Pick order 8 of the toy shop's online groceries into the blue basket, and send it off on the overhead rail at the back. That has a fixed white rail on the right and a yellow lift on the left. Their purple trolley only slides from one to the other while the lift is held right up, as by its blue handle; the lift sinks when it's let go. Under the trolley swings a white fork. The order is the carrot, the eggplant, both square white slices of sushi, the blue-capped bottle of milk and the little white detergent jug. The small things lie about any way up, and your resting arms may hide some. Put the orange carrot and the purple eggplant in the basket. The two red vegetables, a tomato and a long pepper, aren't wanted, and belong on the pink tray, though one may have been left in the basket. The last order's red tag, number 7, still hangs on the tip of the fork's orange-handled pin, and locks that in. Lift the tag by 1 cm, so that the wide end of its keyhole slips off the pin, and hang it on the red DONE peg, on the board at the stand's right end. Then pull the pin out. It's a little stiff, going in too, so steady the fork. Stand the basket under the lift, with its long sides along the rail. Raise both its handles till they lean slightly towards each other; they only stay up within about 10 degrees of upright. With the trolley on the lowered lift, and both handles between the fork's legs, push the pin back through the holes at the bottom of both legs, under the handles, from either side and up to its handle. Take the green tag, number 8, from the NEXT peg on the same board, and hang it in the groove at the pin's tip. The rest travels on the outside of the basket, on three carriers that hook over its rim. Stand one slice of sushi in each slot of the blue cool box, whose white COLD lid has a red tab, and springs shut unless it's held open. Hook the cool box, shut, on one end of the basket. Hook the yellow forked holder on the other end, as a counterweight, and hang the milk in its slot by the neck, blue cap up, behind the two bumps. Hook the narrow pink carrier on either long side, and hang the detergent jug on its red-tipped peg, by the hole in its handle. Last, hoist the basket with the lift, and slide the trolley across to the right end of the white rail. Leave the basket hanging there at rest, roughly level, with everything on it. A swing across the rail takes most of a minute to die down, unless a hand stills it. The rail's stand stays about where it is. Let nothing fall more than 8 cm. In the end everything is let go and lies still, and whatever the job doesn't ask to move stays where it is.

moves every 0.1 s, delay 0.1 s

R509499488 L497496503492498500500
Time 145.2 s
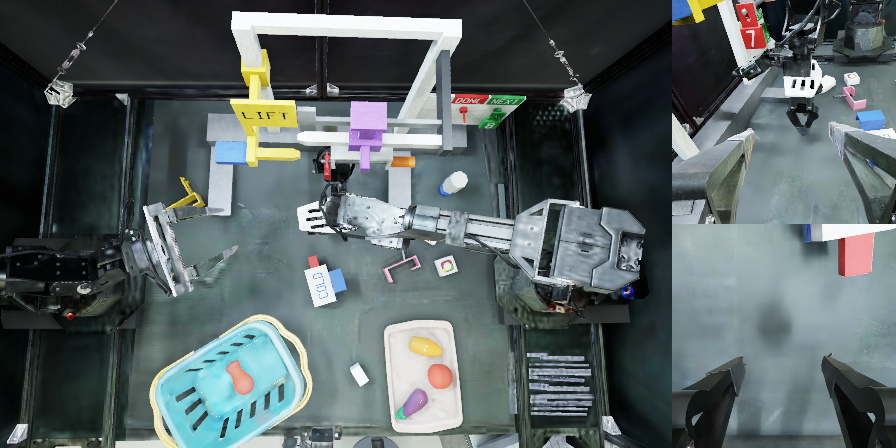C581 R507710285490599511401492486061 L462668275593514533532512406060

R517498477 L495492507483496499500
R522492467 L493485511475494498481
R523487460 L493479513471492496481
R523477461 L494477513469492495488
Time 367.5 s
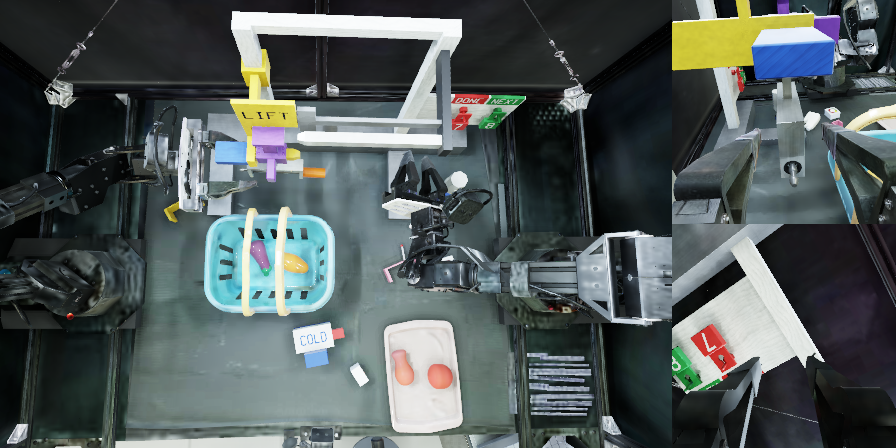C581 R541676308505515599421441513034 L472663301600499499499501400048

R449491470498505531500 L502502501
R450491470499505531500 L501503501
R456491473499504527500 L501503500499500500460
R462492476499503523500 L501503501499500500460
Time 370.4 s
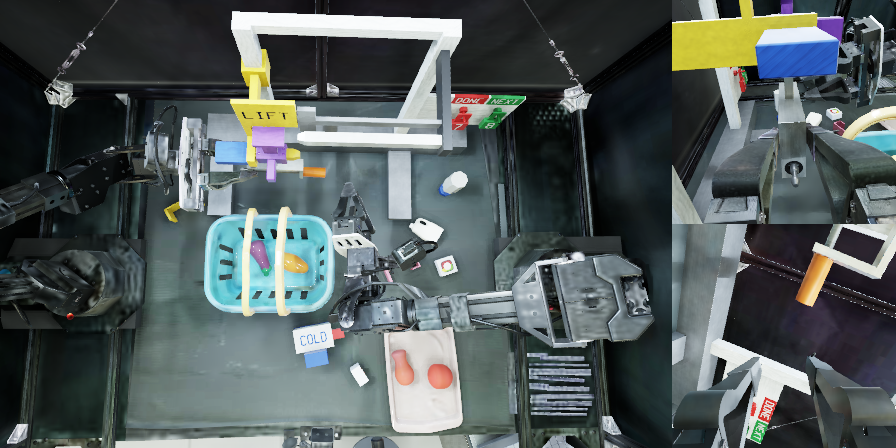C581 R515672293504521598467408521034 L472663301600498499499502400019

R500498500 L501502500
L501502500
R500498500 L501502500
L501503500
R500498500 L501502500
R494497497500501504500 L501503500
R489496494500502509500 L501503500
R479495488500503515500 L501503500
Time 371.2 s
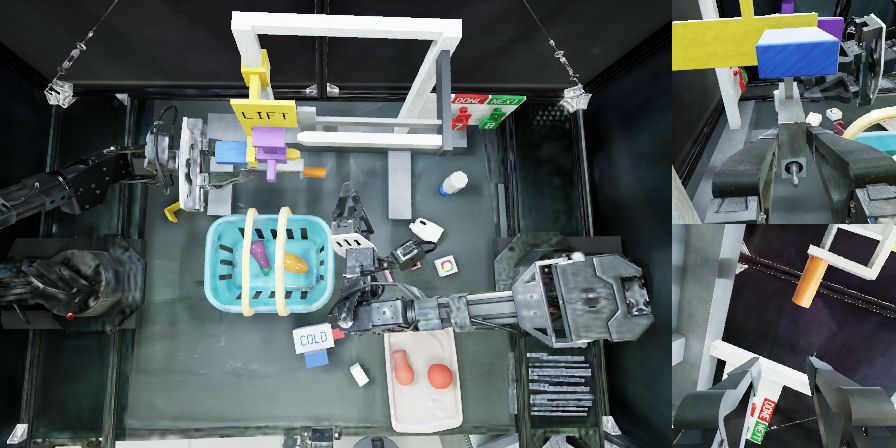C581 R513671292504522598472407522034 L473663301600498499499501400019

R473496484499503518500 L501502500
R466497485499504522500 L501502499
R461498488499504524500 L501502500
R471501502499503517500 L501502500
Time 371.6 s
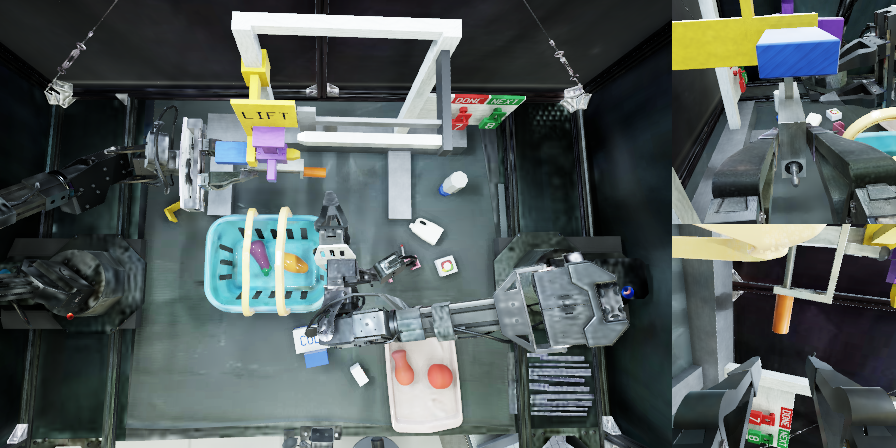C581 R502669287502524597498403524034 L473663301600498499499501400019

R482504514500502508500 L501503500
R490506523500501503500 L501503499
R493506528 L501502500
R497503521 L500502500
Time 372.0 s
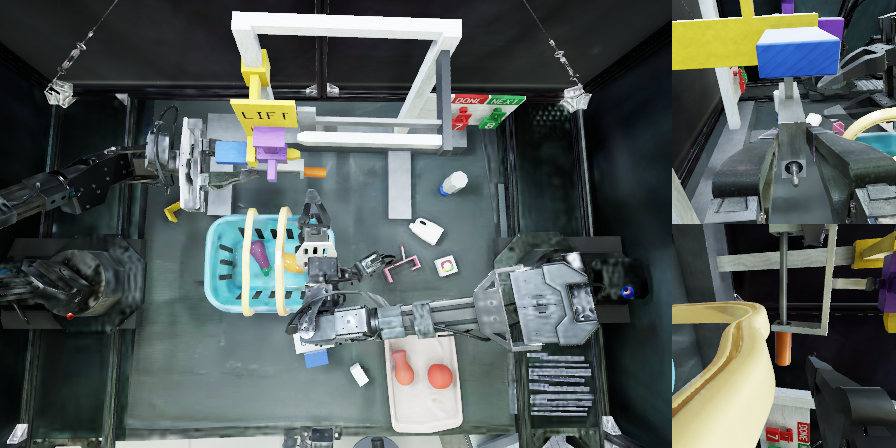C581 R496670291500525597504403525034 L473663301600498499499501400019

R499502512 L500503499
R499501505 L500503499
R499501504 L500503500
R499501503
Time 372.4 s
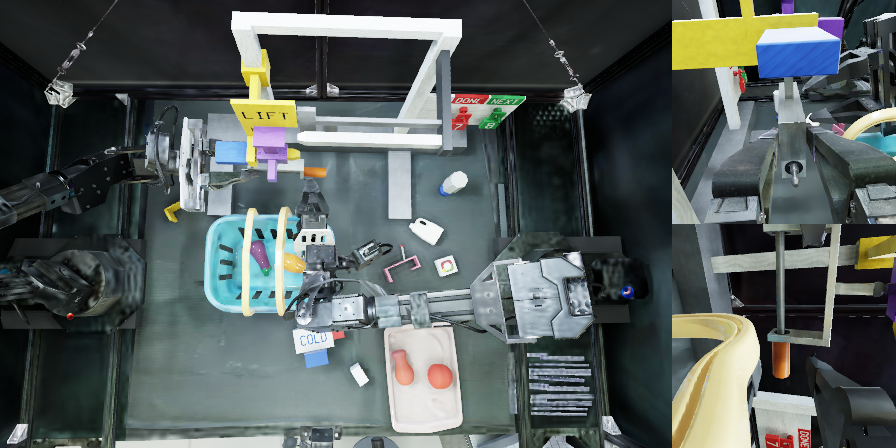C581 R496671294501525597504403525034 L473663301600498499499501400019

R500501503
R500501503 L500502499
R500501503 L500503499
R500501504 L500503499
R500501503 L500502500
R500502503 L500502499
R500502503 L500502500
R500501503
R500501503 L500502500
R500503509 L500502500
R500504514501501499500 L500502500
R501505514 L500503499
R502504515
R502504514
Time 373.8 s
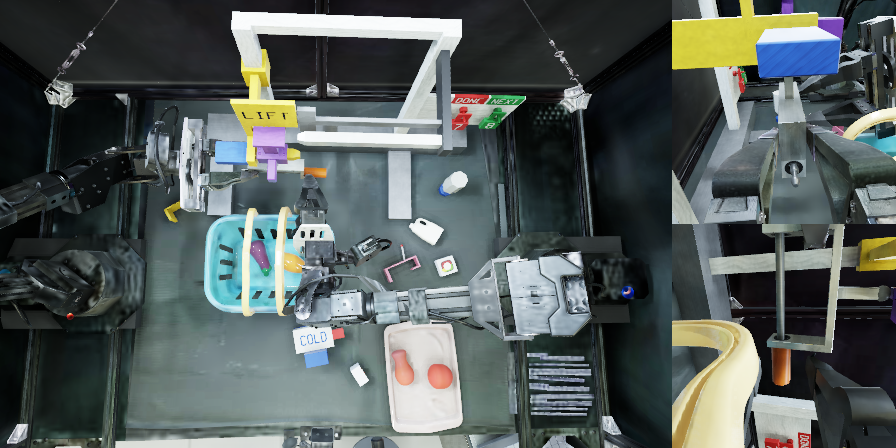C581 R496671296501524597504403524034 L473663301600498499499501400019

R502505513
R502505510 L500502500
R503505511
R503506512
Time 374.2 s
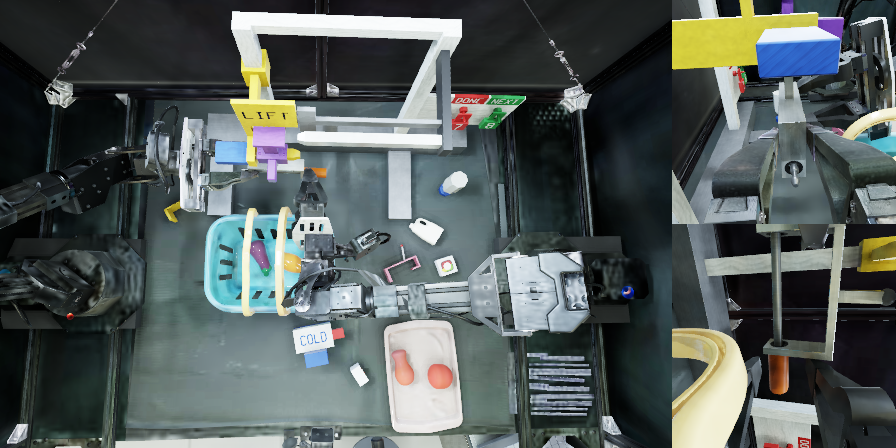C581 R495671298501525597505403524034 L473663301600498499499501400019

R503505512
R503506510 L500502500
R503506507
R503505505
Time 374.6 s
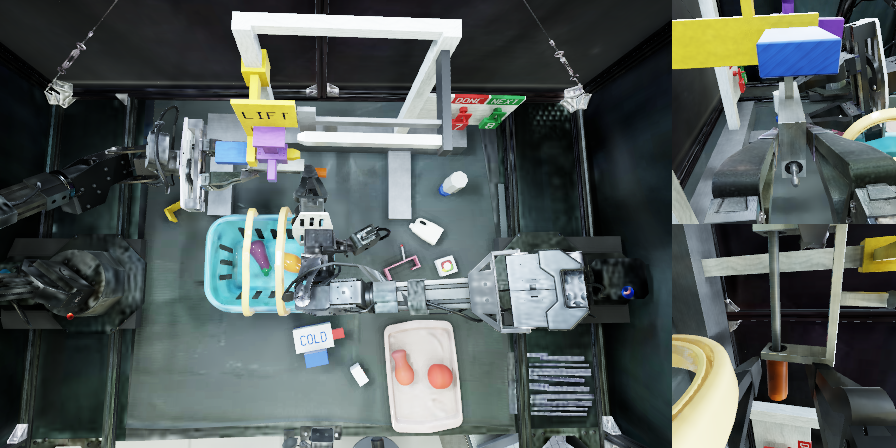C581 R495671300501524597505403524034 L473663301600498499499500400019

R503505505
R503505505
R503505505
R502504505
R502503503
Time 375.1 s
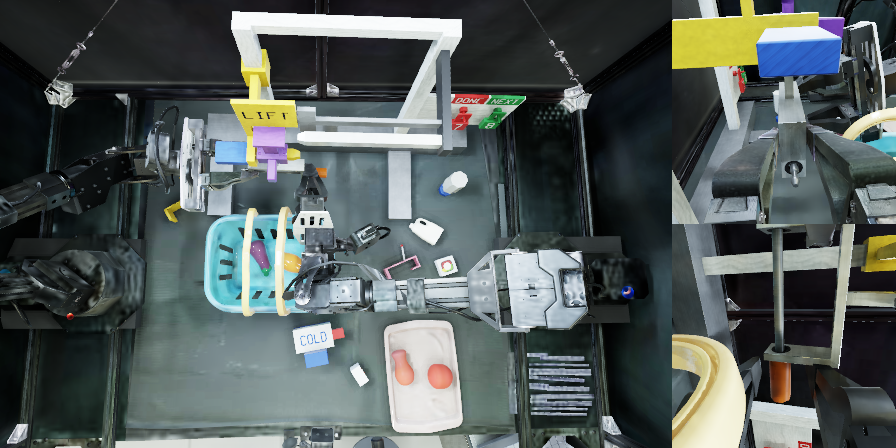C581 R496672301501524597504403524034 L473663301600498499499500400019

R501501501
hold
hold
hold
R501500500500500500466
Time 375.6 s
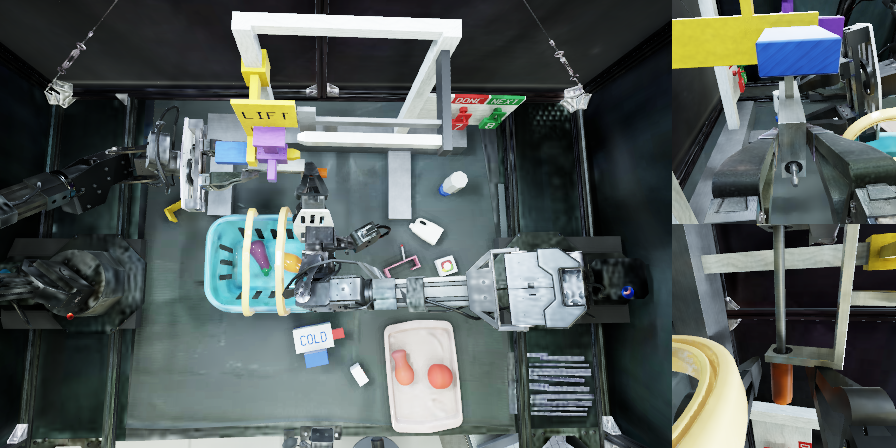C581 R496673302502524597504403524034 L473663301600498499499500400019

R500500500500500500466
R500500500500500500479
R500500500500500500484
R500499500500500500484
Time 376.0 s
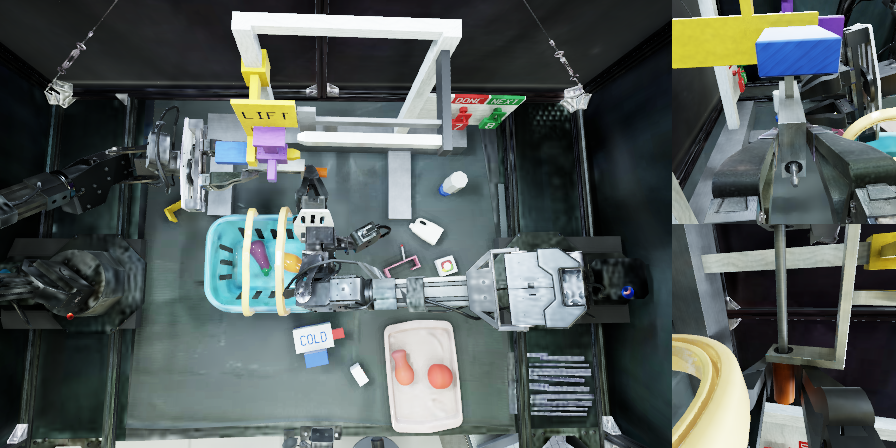C581 R496673302502524597504403524016 L473663301600498499499500400019

R500500500500500500484
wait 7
R503500500
R506500500
R509500499
R511500500
R516500499
